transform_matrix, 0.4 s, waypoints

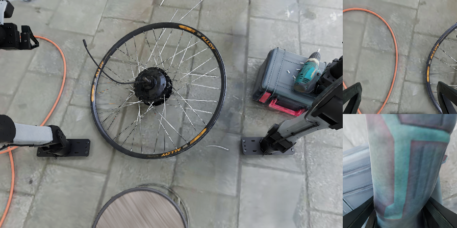R 193 -572 150, -3 3 -100, -76 65 4, 55. L 271 446 308, 43 1 -90, 2 -100 0, 98. Camera -166 -27 841, 35 0 -94, -1 -100 -1
right matrix: -0.651 -0.759 -0.032 0.193 -0.759 0.650 0.027 -0.572 0.000 0.042 -0.999 0.150; gripper: 0.055
left matrix: 0.902 0.017 0.432 0.271 0.014 -1.000 0.009 0.446 0.432 -0.002 -0.902 0.308; gripper: 0.098

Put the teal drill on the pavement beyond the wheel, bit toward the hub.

right matrix: -0.640 -0.768 0.039 0.194 -0.769 0.639 -0.025 -0.570 -0.005 -0.046 -0.999 0.213; gripper: 0.014
left matrix: 0.902 0.016 0.432 0.271 0.014 -1.000 0.008 0.446 0.432 -0.001 -0.902 0.308
